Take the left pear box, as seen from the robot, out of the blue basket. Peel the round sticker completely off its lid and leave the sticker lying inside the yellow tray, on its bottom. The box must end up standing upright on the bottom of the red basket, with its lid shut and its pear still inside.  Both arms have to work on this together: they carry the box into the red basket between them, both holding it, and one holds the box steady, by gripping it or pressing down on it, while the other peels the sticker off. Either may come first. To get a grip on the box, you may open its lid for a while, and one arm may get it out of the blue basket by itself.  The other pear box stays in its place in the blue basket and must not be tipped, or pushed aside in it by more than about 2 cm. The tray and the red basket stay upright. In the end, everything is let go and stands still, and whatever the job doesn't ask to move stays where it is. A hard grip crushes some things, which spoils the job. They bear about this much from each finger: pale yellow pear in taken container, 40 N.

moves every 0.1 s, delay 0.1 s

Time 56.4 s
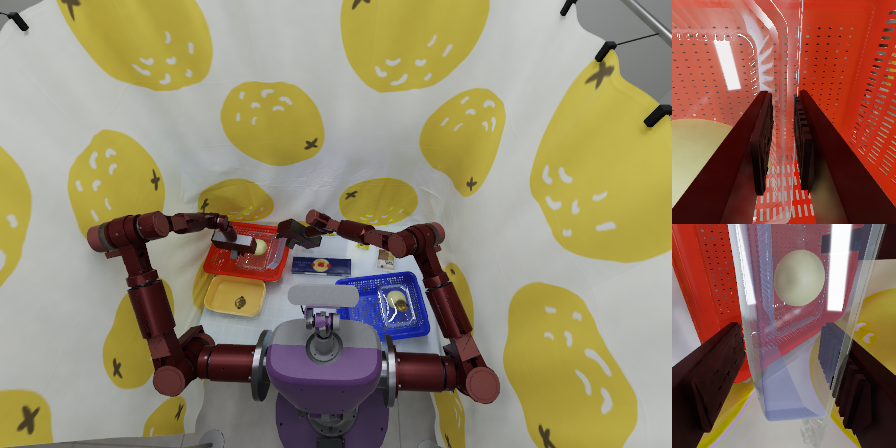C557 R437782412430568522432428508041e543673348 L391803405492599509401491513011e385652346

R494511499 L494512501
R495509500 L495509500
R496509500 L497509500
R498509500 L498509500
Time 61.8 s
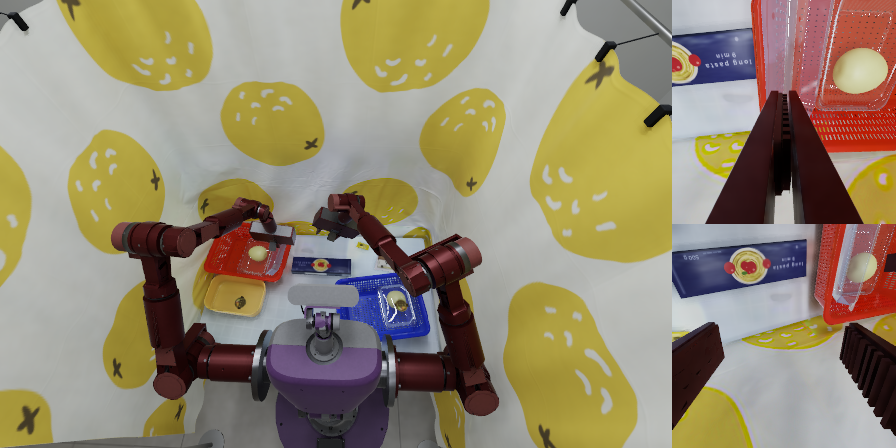C557 R486756403463591518409461513065e543645314 L438778403497599514401495514000e411641330

L509508500
L511509500
L511509500
L507505500
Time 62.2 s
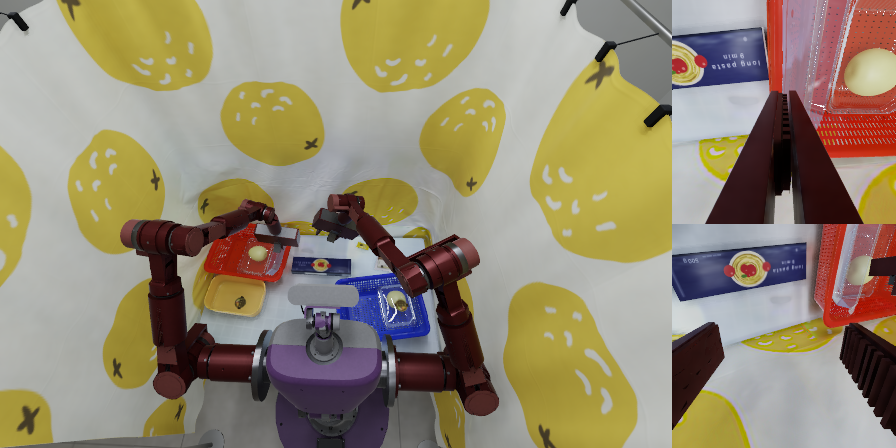C557 R486757402463591518409461512065e542645314 L442781403497599514401495513000e414642332

L503508500
L502513501
L501514501
L501514500
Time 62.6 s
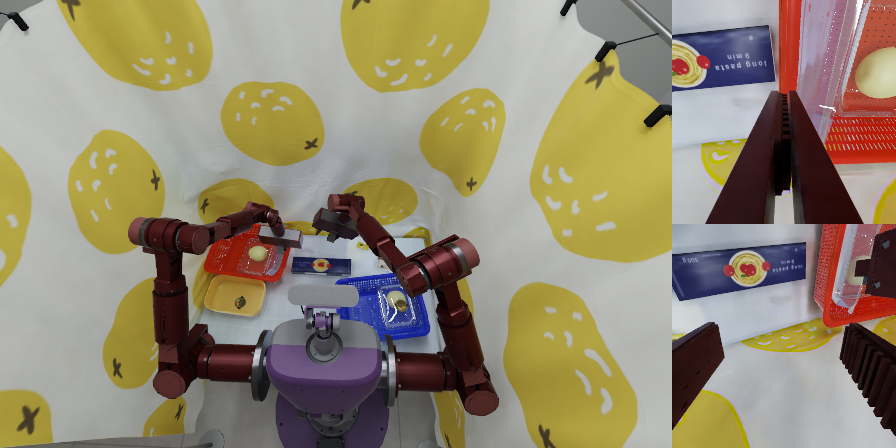C557 R486757402463591518409461512065e542645314 L444785403498599515401496514000e416644335

L502514500
L502514500
L501514500
L501512500
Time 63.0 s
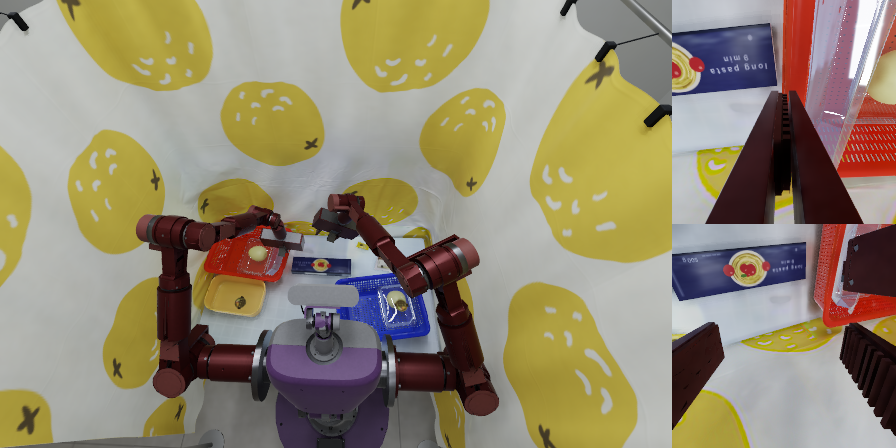C557 R486757402463591518409461512065e542645314 L444791403498599515401496514000e417647338

L495508501499499500518
L489505502499499500518
L486503503500500500507
L486503503
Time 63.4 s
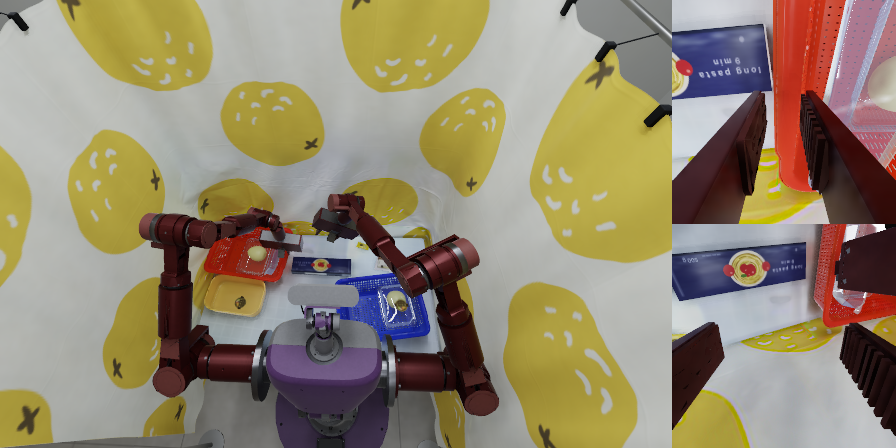C557 R486757402463591518409461512065e542645314 L442794404498599514401496513018e416648341

L487503502499500499500e484501506
L486503502e482501506
L486503502
L491502502
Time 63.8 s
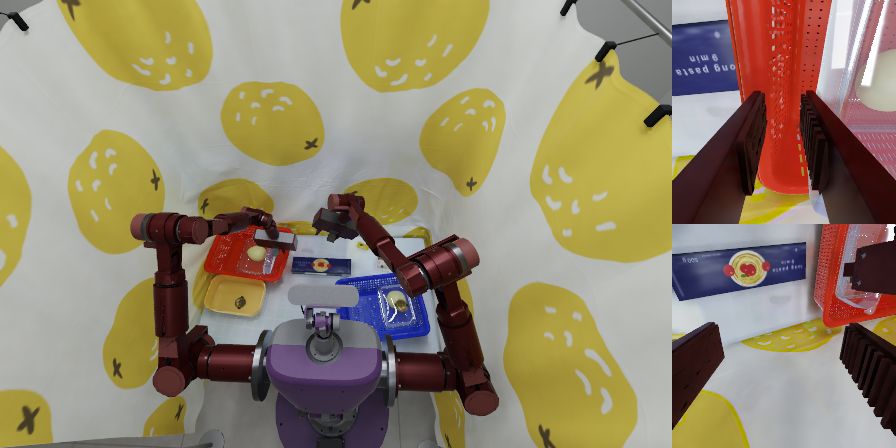C557 R486757402463591518409461512065e542645314 L436795406498599514401497513018e410649343

L490501501500500499532
L487501501500500499532
L486501501500500499511
L487501501
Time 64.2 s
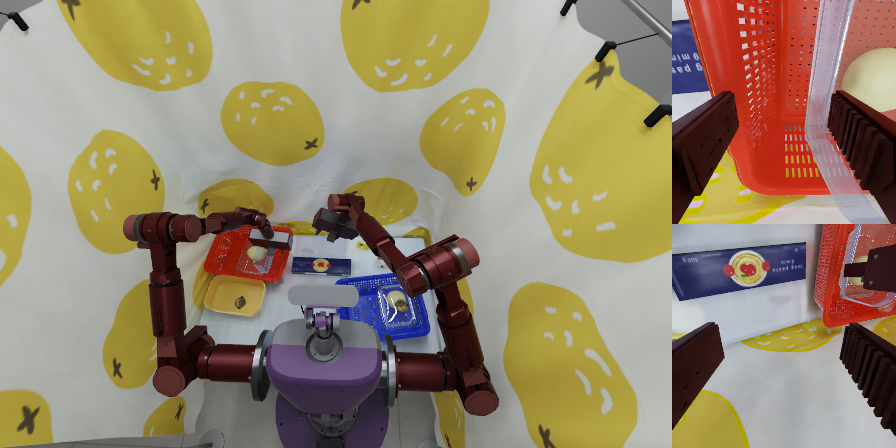C557 R486757402463591518409461512065e542645314 L431795407499599514401498513050e406649344

L490501501
L490501501499499499500
L487501501
L485502501
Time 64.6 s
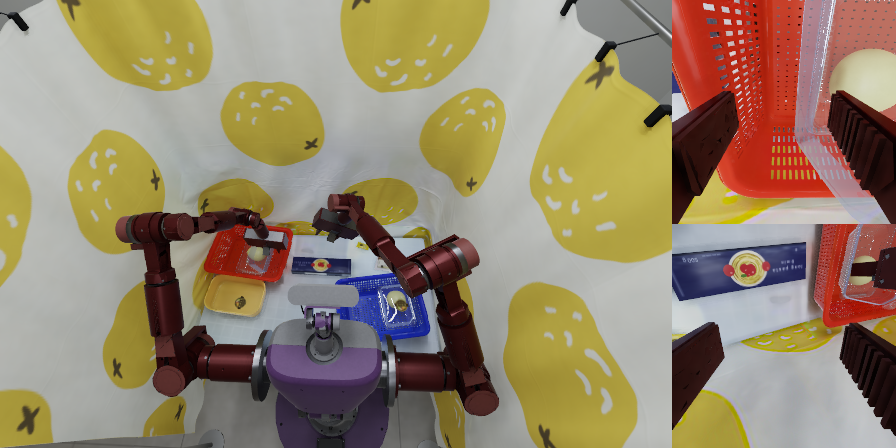C557 R486757402463591518409461512065e542645314 L426796407501599513401499513050e400649345

L486501501
L489501501499500499500
L490503501499500499528
L489506501500500499528
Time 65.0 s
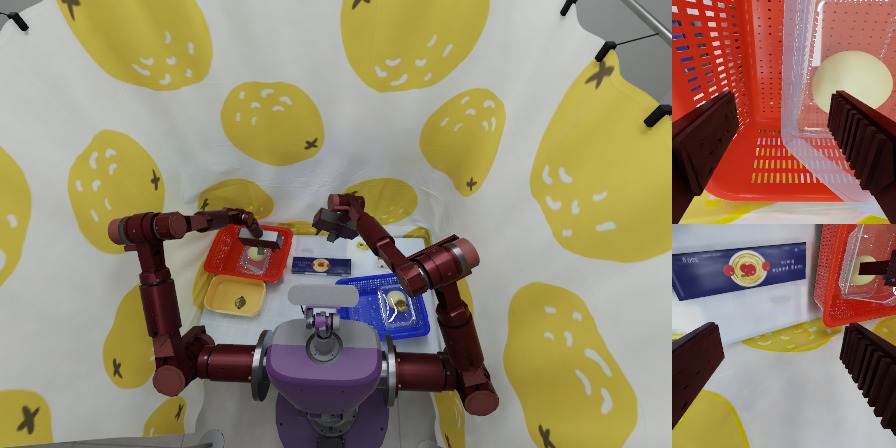C557 R486757402463591518409461512065e542645314 L421797408501599512401500513060e396650345

L489507501500500499508
L488507501
L489507501
L491506501499500499500
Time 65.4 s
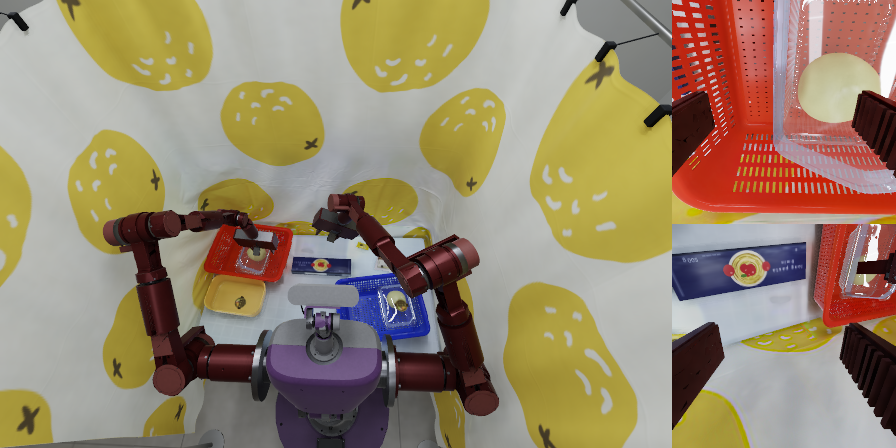C557 R486757402463591518409461512065e542645314 L416799408502599512401501513078e392652347

L492505500
L492505500
L493505501
L495503500
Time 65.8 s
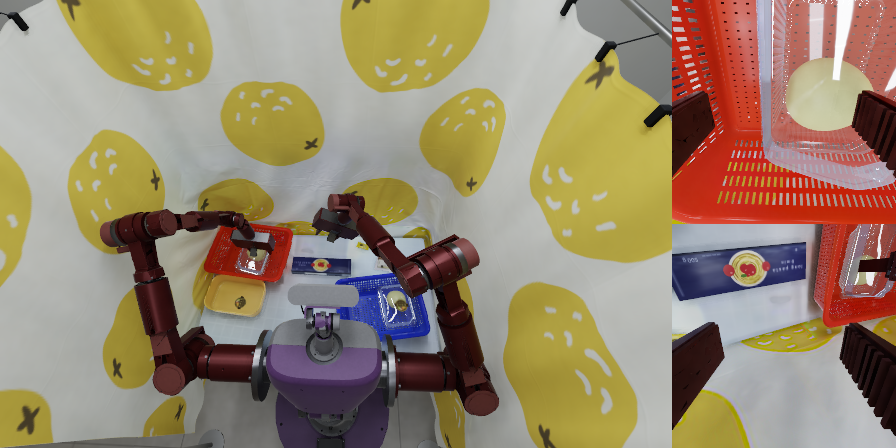C557 R486757402463591518409461512065e542645314 L413802408503599511401502513078e388653349

L497504500500500499509
L497505500500500499509
L497505500
L498505500
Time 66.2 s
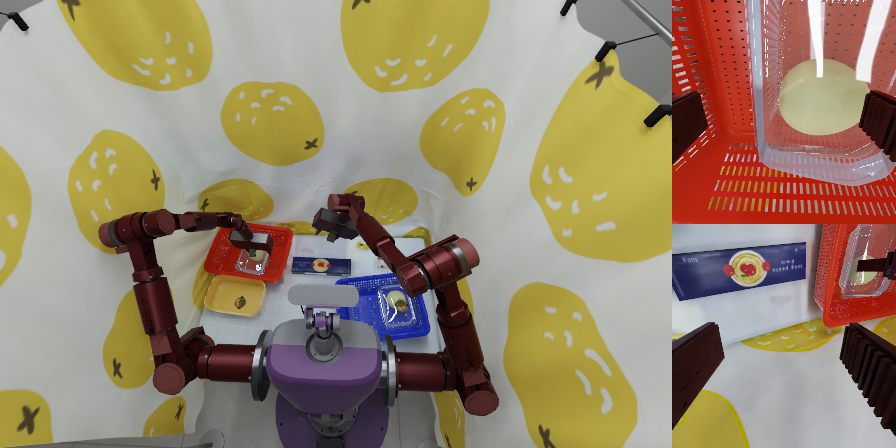C557 R486757402463591518409461512065e542645314 L411803409504599511401503513087e386655349

L498504500
L499503500
L499504500499500499500
L498503500
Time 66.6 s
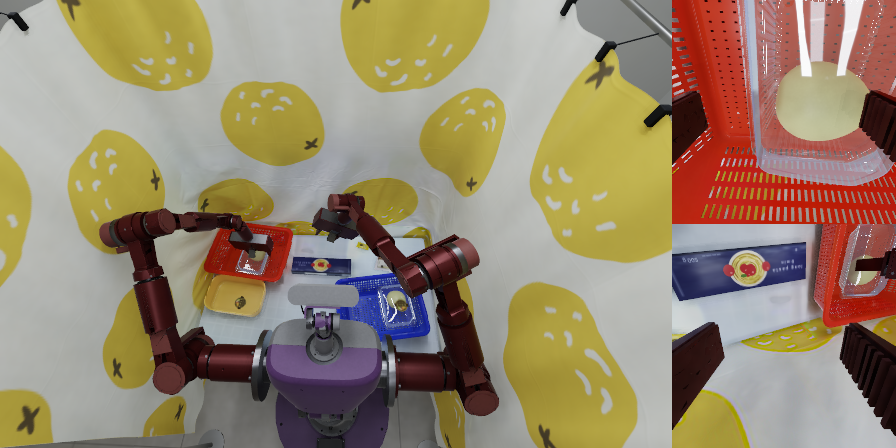C557 R486757402463591518409461512065e542645314 L411805409504599510401503513087e386656350

L498503500
L499503500
L499502500
L499502500
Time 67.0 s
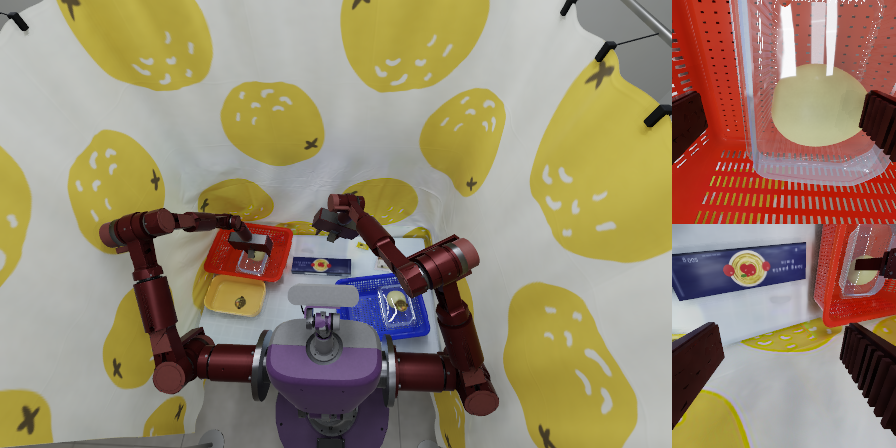C557 R486757402463591518409461512065e542645314 L410807408505599510401503513087e384657351

L499502500
L500502500
L500502500
L499502500
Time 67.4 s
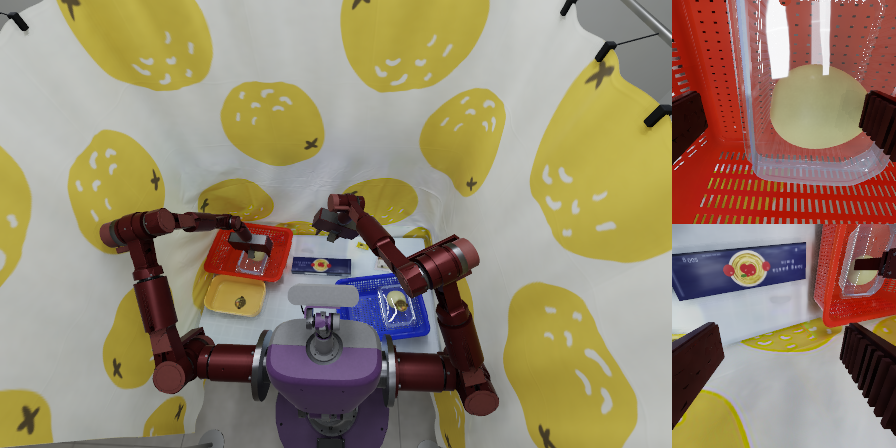C557 R486757402463591518409461512065e542645314 L410807409505599510401503513087e384657352

L499503500
L499503500
L499502500
L499502501
L499502501
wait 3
L500491500
L500481500
L502464500
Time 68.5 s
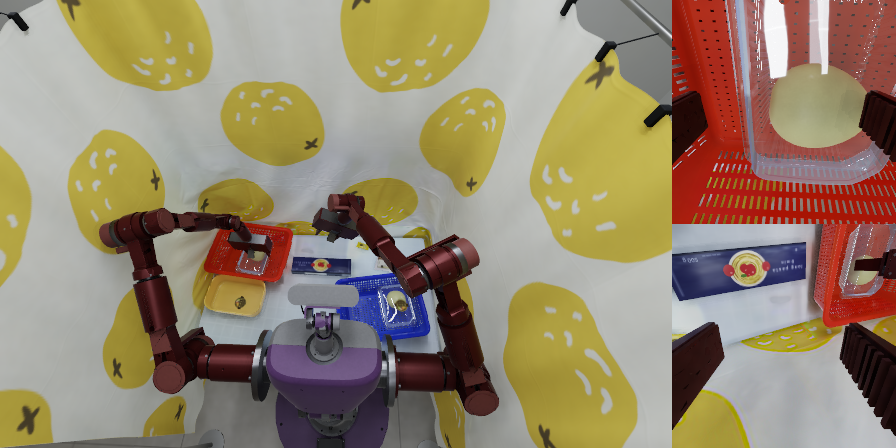C557 R486757402463591518409461512065e542645314 L409806409505599510401503513087e384656351

L505451500
L513447499
L520449497
L527455495
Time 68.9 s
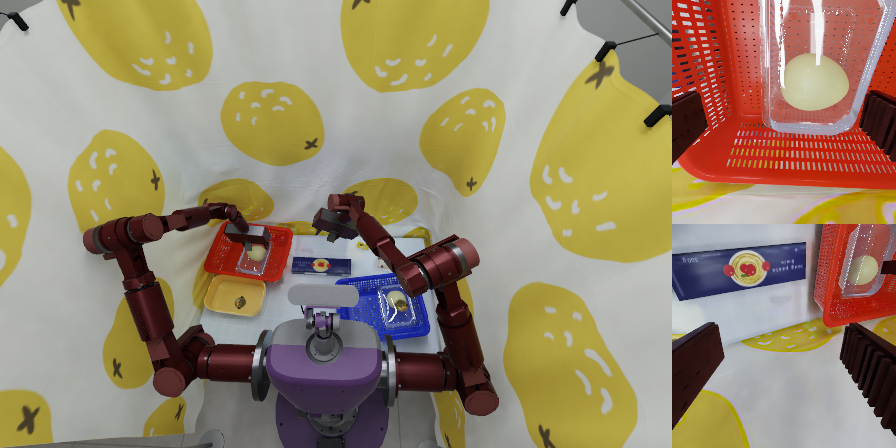C557 R486757402463591518409461512065e542645314 L412787408505599509401503513087e385647340

L530464495
L518481497
L505494500
hold
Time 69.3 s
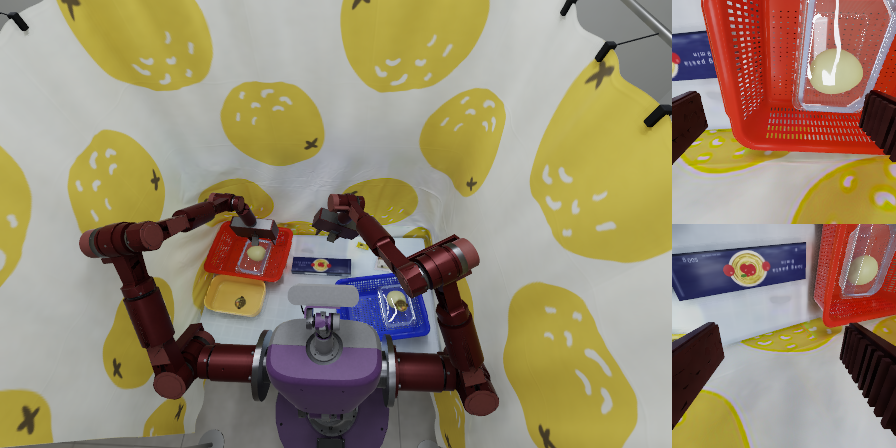C557 R486757402463591518409461512065e542645314 L422775406505599510401504513087e391641333

hold
hold
hold
hold
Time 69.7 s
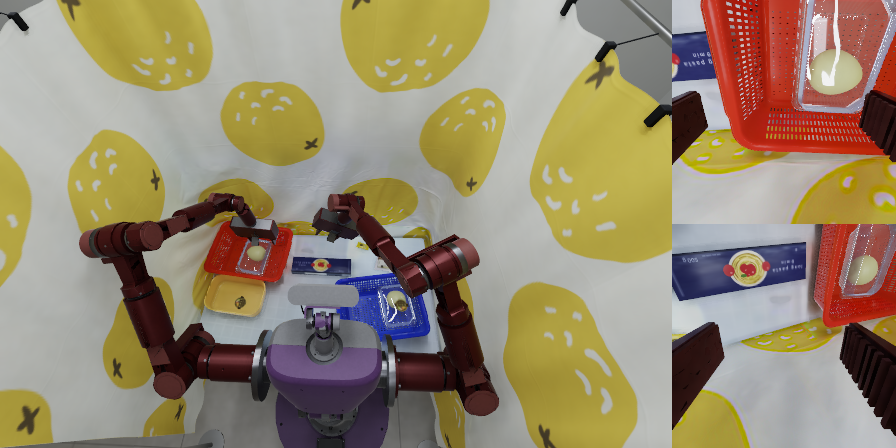C557 R486757402463591518409461512065e542645314 L422775406505599510401503513087e391641333

hold
hold
hold
hold
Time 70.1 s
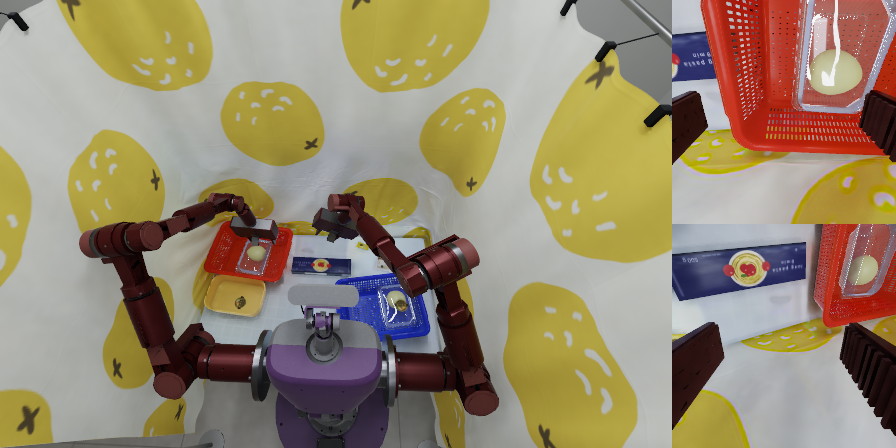C557 R486757402463591518409461512065e542645314 L422775406505599510401503513087e391641333

hold
hold
hold
hold
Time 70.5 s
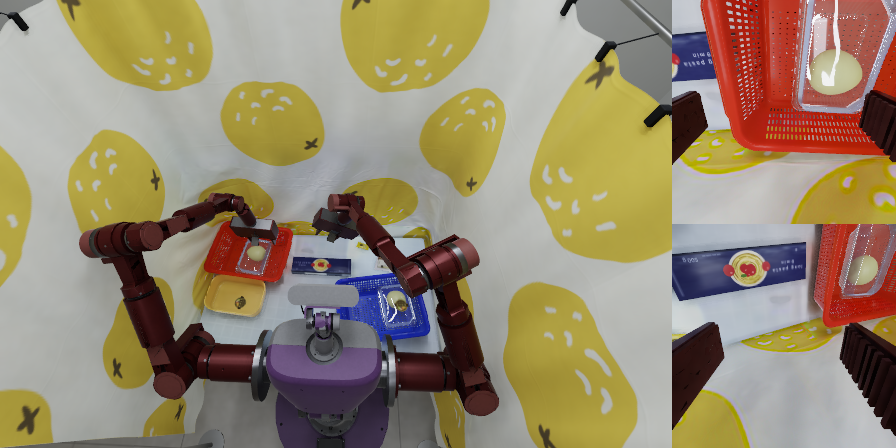C557 R486757402463591518409461512065e542645314 L422775406505599510401503513087e391641333

done
